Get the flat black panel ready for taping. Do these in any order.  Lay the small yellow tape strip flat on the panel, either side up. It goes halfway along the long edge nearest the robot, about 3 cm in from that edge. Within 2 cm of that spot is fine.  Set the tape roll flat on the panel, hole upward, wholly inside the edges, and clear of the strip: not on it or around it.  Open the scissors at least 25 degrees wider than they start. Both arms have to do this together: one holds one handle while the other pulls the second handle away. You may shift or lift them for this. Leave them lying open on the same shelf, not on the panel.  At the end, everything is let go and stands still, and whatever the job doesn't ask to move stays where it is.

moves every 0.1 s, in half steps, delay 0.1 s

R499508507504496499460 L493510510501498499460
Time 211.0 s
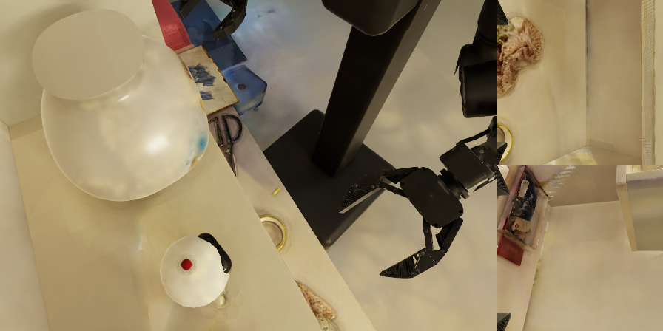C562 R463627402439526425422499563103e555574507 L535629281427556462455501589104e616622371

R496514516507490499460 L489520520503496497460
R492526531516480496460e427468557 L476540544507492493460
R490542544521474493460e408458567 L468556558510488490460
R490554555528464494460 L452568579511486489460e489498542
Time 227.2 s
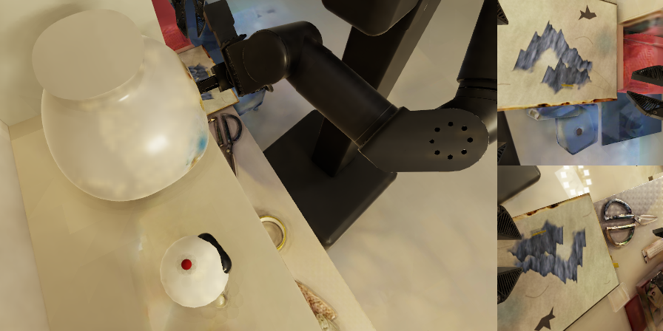C562 R456658436506574433400500492027e507561523 L480656387470578556588501547104e569596310

L558518380500490497500e610486460
L556516378500490500500e612484470
L561520383501490499500
L559520381499490499500
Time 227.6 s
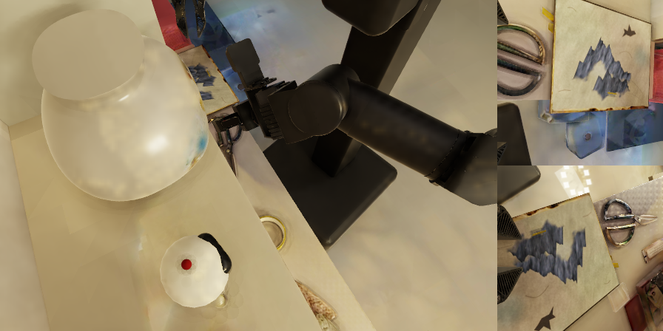C562 R456658436506574433400500492027e507561523 L491658365467577555586500552104e590592302

L558520377499488499500
L555520377501488499500
L552522374500488497500
L545522376499490499500e552484504
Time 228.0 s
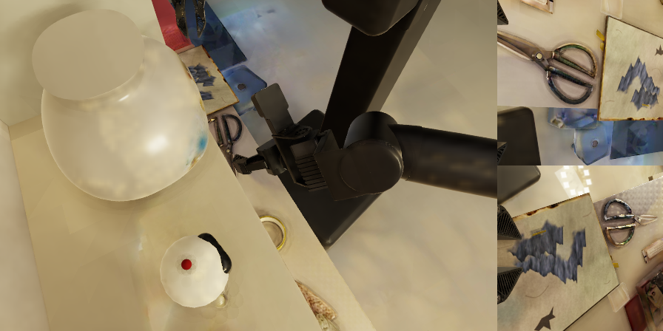C562 R456658436506574433400500492027e507561523 L501662341463576553582500557104e605585300

L537522378499494499500e537494506
L530526388
L518522394
L510518405
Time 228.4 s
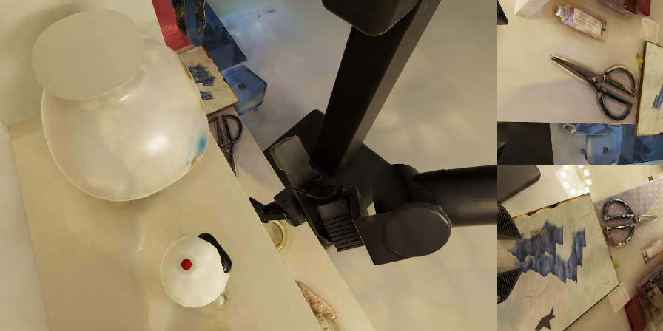C562 R456658436506574433400500492027e507561523 L507665321462577552581500559104e610584300

L501514414
L499512428
L497510435
L497506449
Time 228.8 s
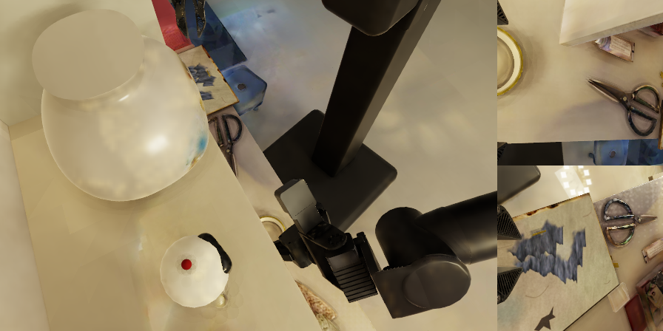C562 R456658436506574433400500492027e507561523 L508669304462577552581499559104e606585300

L497504458
L497502472e487514504
L497502480e492512506
L500502494
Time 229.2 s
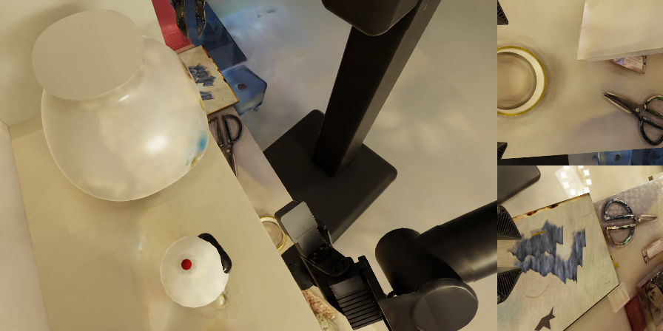C562 R456658436506574433400500492027e507561523 L508669297462577551580500560104e603587300

hold
hold
hold
R506508489501498501500 L497508506
R513516476503496500500 L494514508
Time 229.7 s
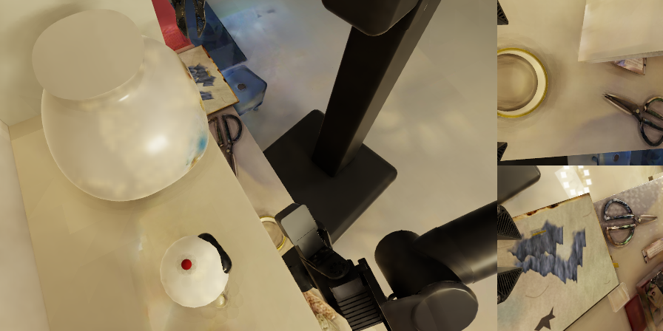C562 R456659436505575434400499492027e505561523 L508670297462577551580500560104e602588300

R524528456501490499500 L489522517
R530536445503486500500 L486530523
R531534446503486500500 L487530524
R530530450500488500500 L489528520
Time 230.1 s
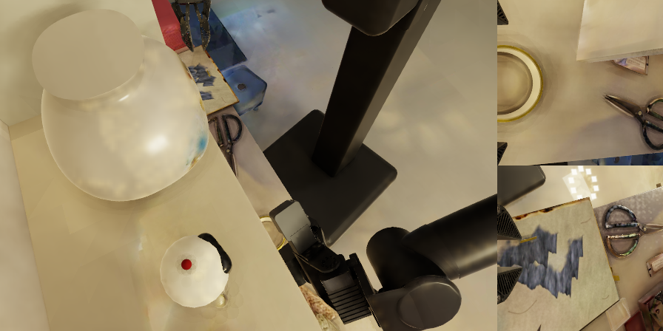C562 R460665428509576436401500485027e499564521 L505674300462577551580500560104e601590301

R523524460501492499500 L492522514
R517522472503494500500 L492518514
R511512477500494500500 L494514511
R510508484 L497510508
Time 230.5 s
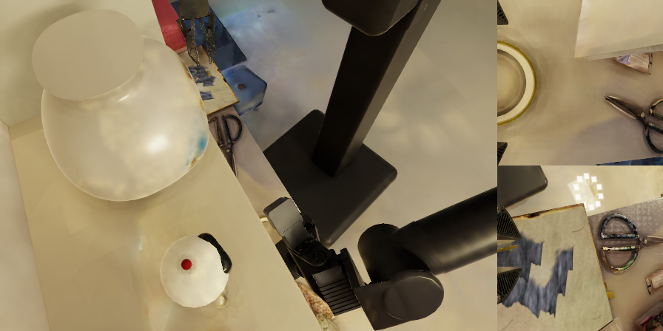C562 R464670420514576437402500479027e491566519 L504678303462577551580500560104e599592302

R504506493 L499506504
R501504499
hold
hold
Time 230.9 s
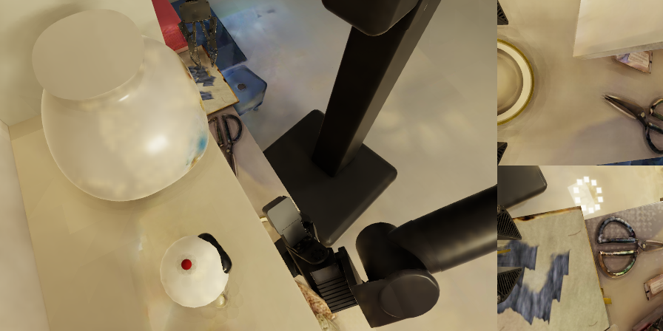C562 R465670419514576437402500478027e489567518 L503678303462577551580500560104e598592302

L500502500500500500462
L500502500500500500462
L500500500500500500468
L500500500500500500484
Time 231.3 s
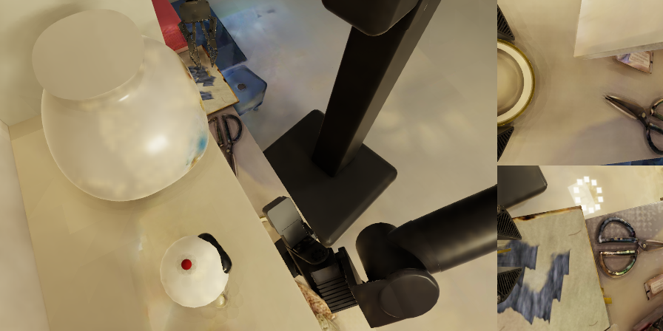C562 R465670419514576437402500479027e489567518 L503679303462577551580500560081e598592302

L500502500500500500487
L500500500500500500487
L501500501500500500487
hold
hold
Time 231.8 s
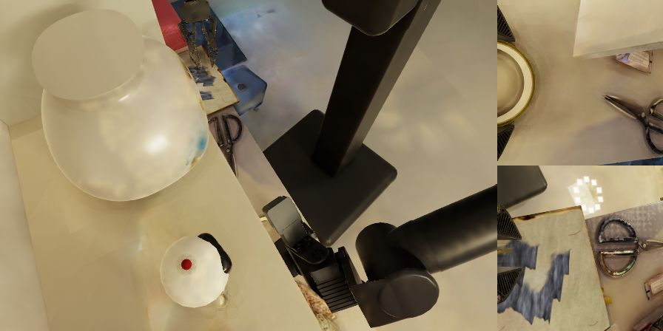C562 R465670419514576437402500479027e489567518 L503679304462577552580500559079e598592302

hold
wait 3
R500504497501500501473
R503510494501500501473
R504506493500498500483
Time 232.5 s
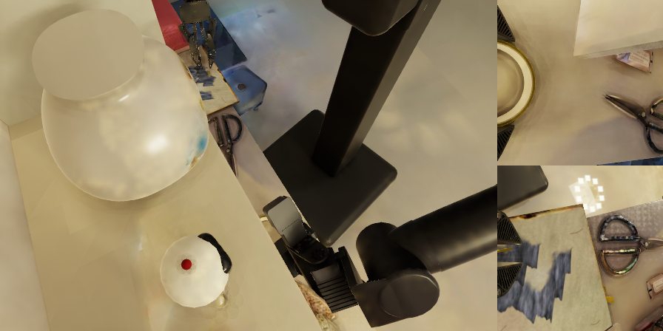C562 R465672419513577437402500479001e488567517 L503679303462577551580500560079e598592302

R503508494
R500510494
R501506496
R503504497
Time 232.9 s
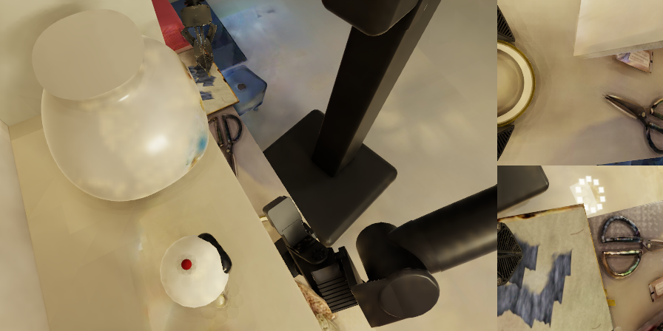C562 R465673418514577438402500478000e487568517 L503679303462577551580500560079e598592302

R503504497
R501504499
R501504499
R503504500
